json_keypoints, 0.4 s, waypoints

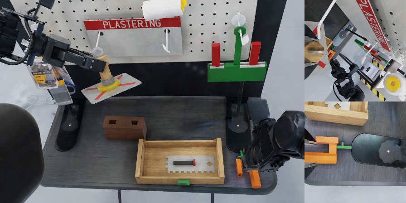R 437 -354 76, 26 3 -96, 8 -100 -1, 29. L 531 28 392, 8 -83 -55, -80 -38 47, 32. Camera 9 -202 883, 63 14 -76, 8 -99 -12
{"right": {"points": [405.4, -358.4, 191.5, 435.0, -329.8, 76.1, 439.1, -378.9, 75.5]}, "left": {"points": [521.9, 128.0, 457.4, 510.4, 18.2, 403.7, 551.7, 38.1, 379.4]}}

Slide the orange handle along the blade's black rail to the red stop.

{"right": {"points": [412.4, -365.8, 192.9, 440.2, -339.3, 76.6, 442.9, -389.0, 76.5]}, "left": {"points": [530.7, 131.5, 456.4, 525.0, 23.9, 400.2, 555.3, 38.5, 382.2]}}
